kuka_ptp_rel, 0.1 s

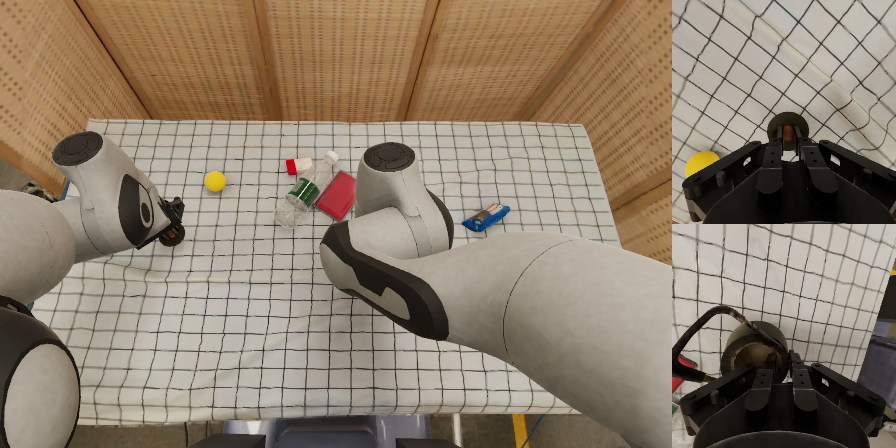R joints 4 12 17 -133 -2 133 57, 432 -76 106, -20 -5 -98, -96 -19 21, 15. L joints 4 19 10 -132 -7 150 114, 514 379 72, 0 0 -100, -64 77 0, 13. Camera 218 11 858, 38 -1 -92, 3 -100 2

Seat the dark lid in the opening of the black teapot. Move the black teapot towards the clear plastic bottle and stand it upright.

R: PTP_REL {A1 0.54, A2 0.91, A3 0.42, A4 0.68, A5 -1.20, A6 0.13, A7 -1.81}
R: GRIP(0.0)
L: GRIP(0.1)
